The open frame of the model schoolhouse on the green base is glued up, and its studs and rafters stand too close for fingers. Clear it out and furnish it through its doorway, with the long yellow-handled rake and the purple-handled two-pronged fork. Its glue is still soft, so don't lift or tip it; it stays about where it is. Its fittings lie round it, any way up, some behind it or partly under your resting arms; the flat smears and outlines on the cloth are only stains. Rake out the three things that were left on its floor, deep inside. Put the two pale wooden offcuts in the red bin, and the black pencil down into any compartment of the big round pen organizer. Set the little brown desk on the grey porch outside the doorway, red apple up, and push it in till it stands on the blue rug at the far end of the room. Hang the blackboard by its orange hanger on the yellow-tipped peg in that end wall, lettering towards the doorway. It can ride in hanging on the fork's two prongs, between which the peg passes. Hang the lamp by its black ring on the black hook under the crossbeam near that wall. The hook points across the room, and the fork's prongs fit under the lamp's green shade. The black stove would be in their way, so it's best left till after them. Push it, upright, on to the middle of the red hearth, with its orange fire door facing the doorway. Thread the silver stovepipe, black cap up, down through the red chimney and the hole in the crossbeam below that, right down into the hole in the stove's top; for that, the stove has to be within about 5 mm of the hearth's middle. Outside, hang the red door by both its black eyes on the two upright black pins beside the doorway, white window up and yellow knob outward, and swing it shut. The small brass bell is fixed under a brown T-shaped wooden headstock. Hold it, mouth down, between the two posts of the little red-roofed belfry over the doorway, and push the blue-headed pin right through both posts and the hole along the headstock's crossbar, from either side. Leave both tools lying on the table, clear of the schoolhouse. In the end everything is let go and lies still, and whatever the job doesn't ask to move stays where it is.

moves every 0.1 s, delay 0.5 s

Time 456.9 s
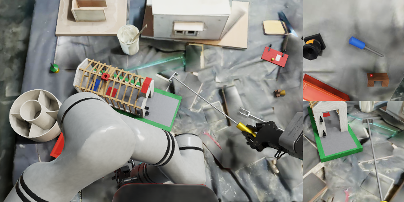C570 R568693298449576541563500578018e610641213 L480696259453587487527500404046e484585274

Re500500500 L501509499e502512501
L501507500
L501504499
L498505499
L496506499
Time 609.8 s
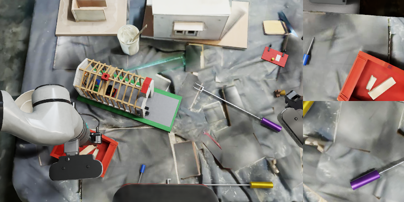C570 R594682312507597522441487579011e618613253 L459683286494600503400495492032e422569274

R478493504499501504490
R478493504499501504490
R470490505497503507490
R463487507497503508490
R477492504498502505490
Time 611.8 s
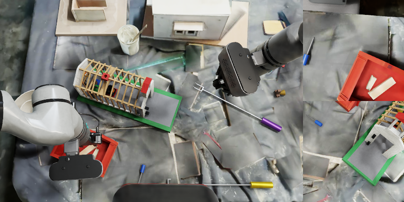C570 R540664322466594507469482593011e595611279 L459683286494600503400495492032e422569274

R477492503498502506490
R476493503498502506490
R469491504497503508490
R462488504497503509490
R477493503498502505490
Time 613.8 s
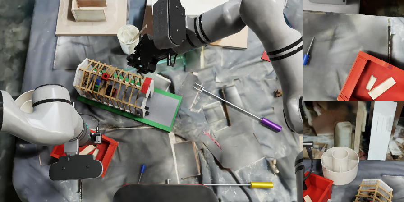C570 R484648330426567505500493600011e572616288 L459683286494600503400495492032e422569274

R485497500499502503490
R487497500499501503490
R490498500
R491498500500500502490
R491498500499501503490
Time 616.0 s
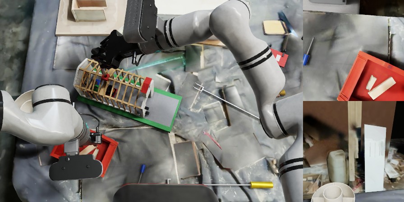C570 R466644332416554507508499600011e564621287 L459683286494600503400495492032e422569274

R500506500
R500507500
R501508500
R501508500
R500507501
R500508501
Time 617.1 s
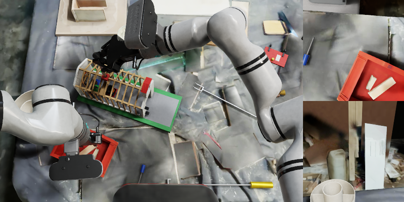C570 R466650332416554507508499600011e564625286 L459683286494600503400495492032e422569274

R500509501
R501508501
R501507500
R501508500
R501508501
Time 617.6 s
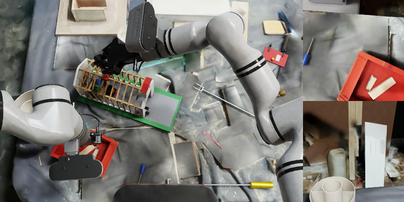C570 R466654332416554507508499600011e564627285 L459683286494600503400495492032e422569274

R500508501
R500508501
R501508501
R501508501
R501508501
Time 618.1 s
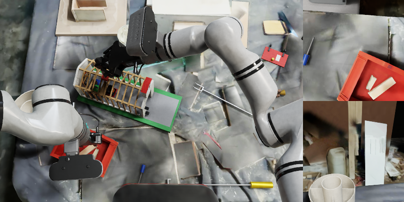C570 R466657332416554507508499600011e564628285 L459683286494600503400495492032e422569274

R501508501
R501508501
R501508501
R501508500
R501508500
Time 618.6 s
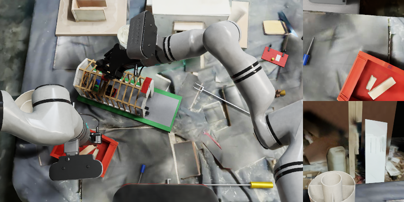C570 R466660332416554507508499600011e564630284 L459683286494600503400495492032e422569274

R500508501
R500508501
R500508500
R501508500
R501507500
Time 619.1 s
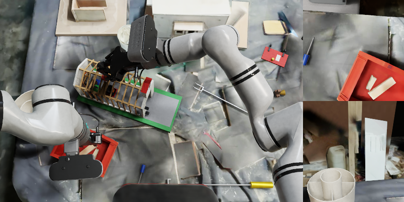C570 R466663332416554507508498600011e563631283 L459683286494600503400495492032e422569274

R501508500
R500509500
R500508501
R500507500
R500507500
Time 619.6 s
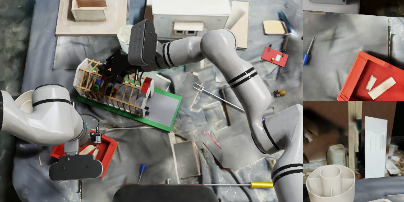C570 R466667332416554507508498600011e563633282 L459683286494600503400495492032e422569274

R501507500
R501508500
R500509500
R500508500
R500504500
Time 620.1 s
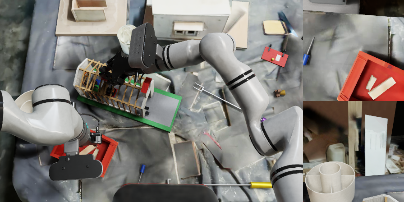C570 R466670332416554507508498600011e563634282 L459683286494600503400495492032e422569274

hold
hold
hold
R500501500500500500516
R500501500500500500516
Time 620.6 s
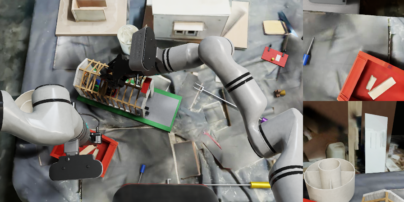C570 R466673332416554507508499600011e562635281 L459683286494600503400495492032e422569274

R500500500500500500513
hold
hold
hold
hold
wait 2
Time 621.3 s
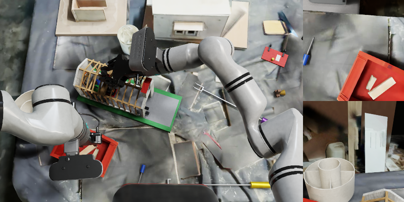C570 R466673332416554507508498600026e563635281 L459683286494600503400495492032e422569274

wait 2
R509493499
R517486499
R524477504503499497500
R526470506505497494500
R528469509509493491500
R530471510511491489500
R533479510512491489500
R535487509512491489500
R537494509511492488500
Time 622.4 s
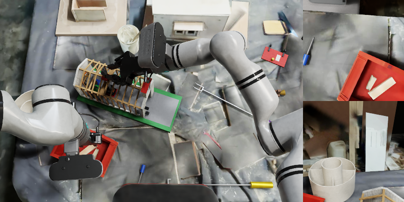C570 R475665332418557507505496600026e568631283 L459683286494600503400495492032e422569274

R536495508512491488500
R537498508512491488500
R537500507511491489500
R522499505506495494500
R522499505506495493500
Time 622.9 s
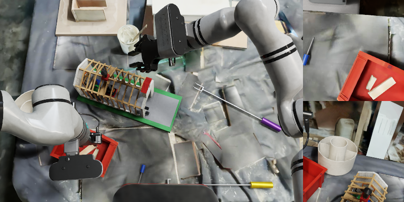C570 R491656336430572507485476596026e573618287 L459683286494600503400495492032e422569274

R531501505510492490500
R522499505507495493500
R524501505506495493500
R531501505510492490500
R523500504507496494500
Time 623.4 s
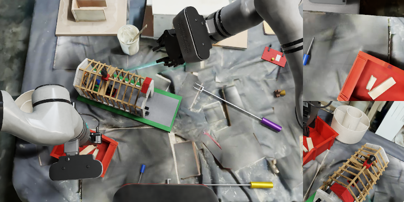C570 R507657338442581510466465587026e577611287 L459683286494600503400495492032e422569274

R524501504506495494500
R532501506509492490500
R523500505506496493500
R523500505507495493500
R531501505510491490500
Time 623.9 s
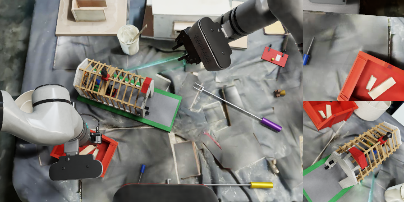C570 R519657340452586516451459577026e582608286 L459683286494600503400495492032e422569274

R524501504506495494500
R524502505506496494500
R531502506510492491500
R524502505507495493500
R524504505506496493500
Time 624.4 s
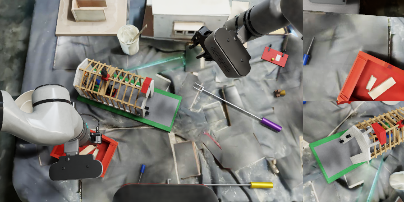C570 R534657343464590524434457562026e589607284 L459683286494600503400495492032e422569274

R530505506509492491500
R526504505507496493500
R526506505507496494500
R530508507509493492500
R528507505506496493500
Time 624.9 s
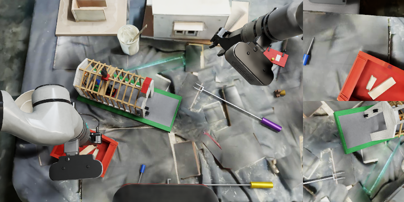C570 R546659345472591532421459547026e596608279 L459683286494600503400495492032e422569274

R525508505507495493500
R530511507509493492500
R529512505506495493500
R527513505506496493500e510514485
R529515507508494492500e512517482
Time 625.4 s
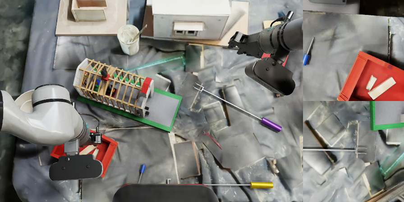C570 R559662347480589541412465533026e603611273 L459683286494600503400495492032e422569274

R528518505507495493500
R528517505507495494500
R529519506508494493500
R530520506507495493500
R528520505507494493500
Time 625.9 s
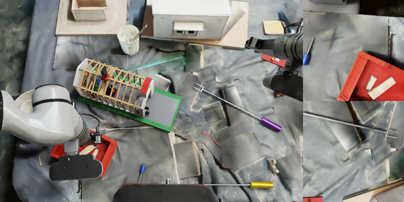C570 R572668350486585550405474518026e609615266 L459683286494600503400495492032e422569274

R529519506507494493500
R528518505506495494500
R517511503504498496500
R513509502503499497500
R513508504504497497500
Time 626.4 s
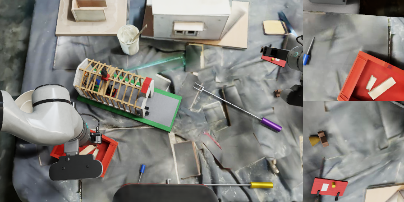C570 R587677354490579561401485504026e614622257 L459683286494600503400495492032e422569274

R515510502503498497500
R510508502503498498500
R508506502502498498500
R507505501502499499500
R506504501502499499500
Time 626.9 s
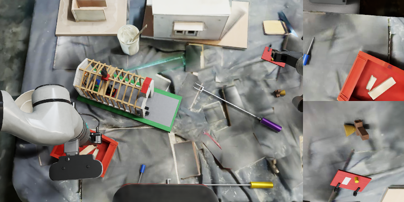C570 R597684356493574567400495496026e615627250 L459683286494600503400495492032e422569274

R506505501501499499500
R506504502501499499500
R505504501502499499500
R503502500
hold
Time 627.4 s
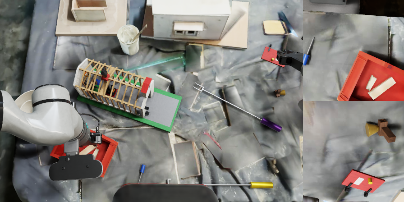C570 R601687356493572569400498492026e616628247 L459683286494600503400495492032e422569274

hold
hold
R499510503500500500493
R498521506500500500493
R496528508499500500495
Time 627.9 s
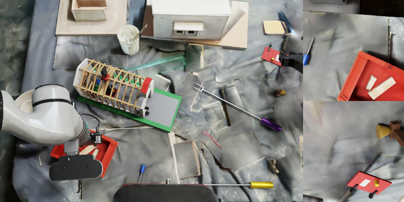C570 R603688357493571571400500491026e615630247 L459683286494600503400495492032e422569274

R495527509
R495521507
R496517507
R497514508
R496511508
R496508506
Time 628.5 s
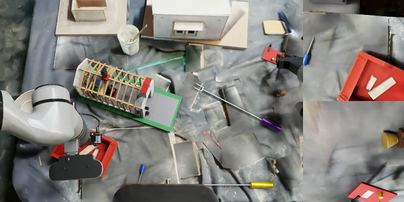C570 R603698359494571570400500491020e612633249 L459683286494600503400495492032e422569274

R497506506
R498505506
R498505506
R497505506
R497505506
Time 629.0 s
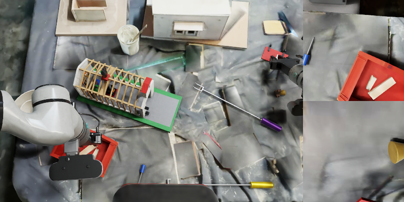C570 R602705362494571570400500491020e608637253 L459683286494600503400495492032e422569274

R497503505
R498501502
hold
hold
hold
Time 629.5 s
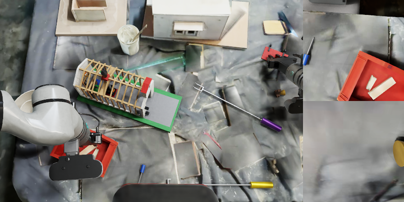C570 R602708365494571570400500491020e606638255 L459683286494600503400495492032e422569274

R499499500500501500481
R499499500500501500481
R500500500500500500492
R501501500500500500494
R501500500500500500494
R500500500500500500494
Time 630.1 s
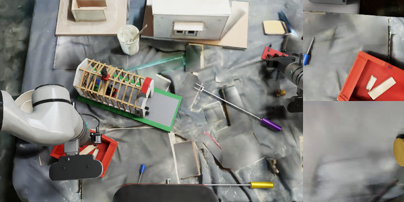C570 R601708366494571570400500492008e605638256 L459683286494600503400495492032e422569274

R500500500
hold
hold
hold
R500489500
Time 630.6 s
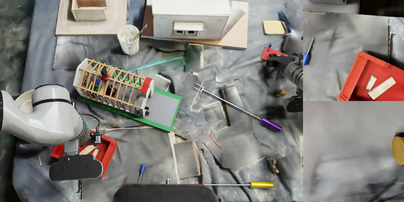C570 R601708366494571570400500491007e605638256 L459683286494600503400495492032e422569274

R500477500
R494472496504496496494
R486475490507492493494
R480487484508489491494
R478493484510488490494
R476498483510487490494
R474498483509487491494
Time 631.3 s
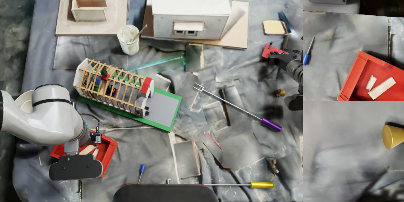C570 R598699365493569572401503487007e608637252 L459683286494600503400495492032e422569274

R474497484509488491494
R474497484510488491494
R475498484510487491494
R476498485510487491494
R477497486510488491494
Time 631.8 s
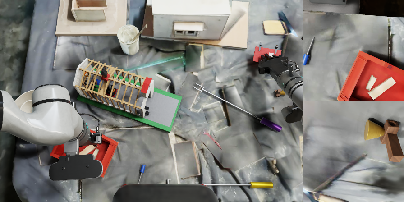C570 R587696357487559580408522469007e610640241 L459683286494600503400495492032e422569274

R477497486510488491494
R477497486510487491494
R478497487509487492494
R481497488509487491494
R482497488510488490494
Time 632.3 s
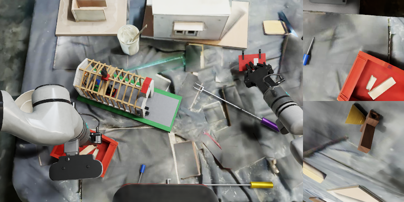C570 R574695350477547585423545455007e610643231 L459683286494600503400495492032e422569274

R481498488510488491494
R480499487510487491494
R481498488510487490494
R482497489510487491494
R481498489510487491494
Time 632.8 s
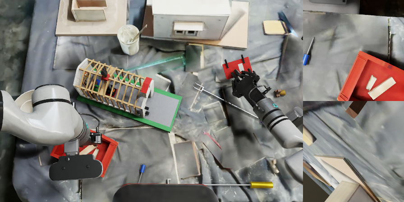C570 R562693343464537586444565449007e611642228 L459683286494600503400495492032e422569274

R482497489510487491494
R481497489510487491494e505492511
R482498489510487490494e506491514
R483497490509488492494
R482497490510487491494
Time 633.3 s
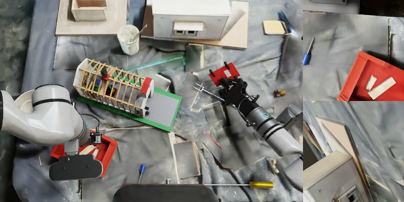C570 R551693336448529581471583452007e612641229 L459683286494600503400495492032e422569274

R481498489510487491494
R482497489510487491494
R482498489510487490494e504489519
R482498489510486490494e504487521
R483496491509487492494
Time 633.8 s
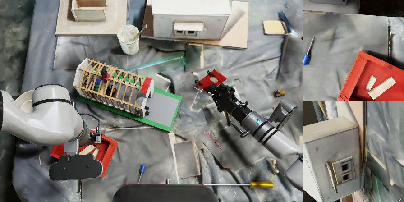C570 R541693330435526572497593464007e613638234 L459683286494600503400495492032e422569274

R482497490510487491494
R481498488510487491494
R482498488510487491494e501487520
R481498488510487491494e500485522
R482495491510487491494
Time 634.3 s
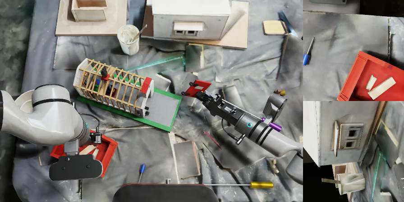C570 R532693324424527559521596483007e614634242 L459683286494600503400495492032e422569274

R482496490510487491494
R483498489509488491494
R482500493506491493494
R483500497504494496494e494494517
R485500499503496498494e494495515
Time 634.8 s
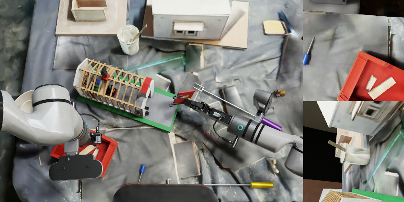C570 R522692318416531545538592508007e614630249 L459683286494600503400495492032e422569274

R490499500
R492500501
R492501501
R492501502
R493501503
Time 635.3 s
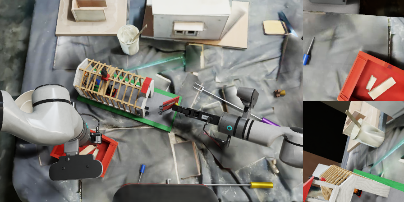C570 R515693315414535538545587521007e612628255 L459683286494600503400495492032e422569274

R492501503
R492501503
R495500502
R498499501
hold
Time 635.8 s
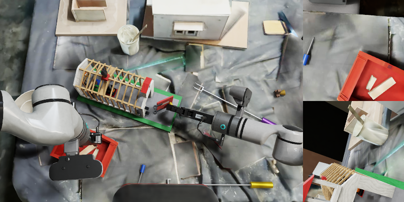C570 R512694316414535538545587521007e610628258 L459683286494600503400495492032e422569274

hold
hold
R496500500
R493501500
R495501500
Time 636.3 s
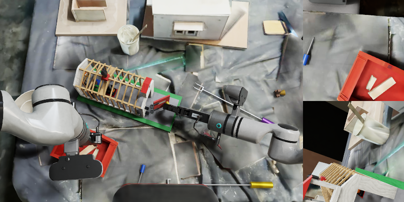C570 R510694317414535538545587521007e609630259 L459683286494600503400495492032e422569274

R495501500500500499494
R494502501
R494500500
R498500500
hold
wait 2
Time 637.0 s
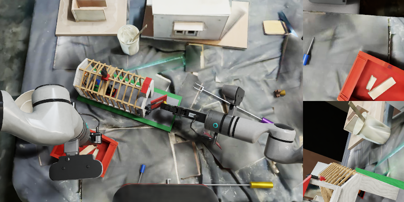C570 R507695317415536538546586521007e608631259 L459683286494600503400495492032e422569274

R499501499
R500503499
R500504499
R501505499
R500505498
R501506499
R500500500
R500500500
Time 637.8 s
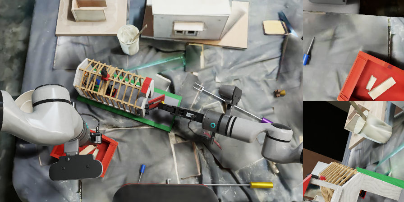C570 R506695317415536538546586521007e607632260 L459683286494600503400495492032e422569274

hold
hold
hold
hold
R501500499501501500494
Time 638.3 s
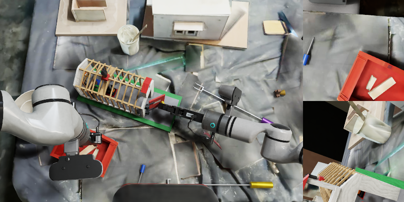C570 R506696317415536538545586521007e607632259 L459683286494600503400495492032e422569274

R501500498502501499494
R501500498501501499494
R501498499502502498494
hold
Re501498501
R502501501e500497503
hold
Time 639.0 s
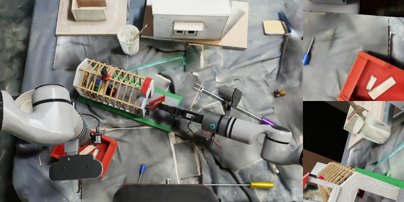C570 R506696317415536539547586522007e608632258 L459683286494600503400495492032e422569274

hold
hold
hold
hold
hold
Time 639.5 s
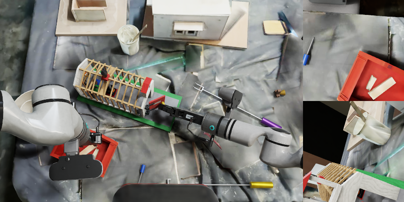C570 R507696317416537541548585523007e608632258 L459683286494600503400495492032e422569274

hold
hold
R499501500
R499503500
R500504500
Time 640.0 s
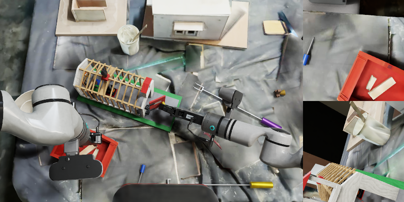C570 R507696317416537541548585523007e608632258 L459683286494600503400495492032e422569274

R499504500
R499504500
R500504499
R500504499
R500504499
R500503500
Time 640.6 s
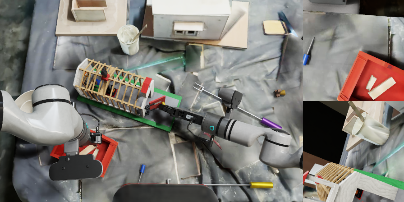C570 R507697317416537541548585523007e608633258 L459683286494600503400495492032e422569274

hold
hold
hold
hold
R499501502500500500514
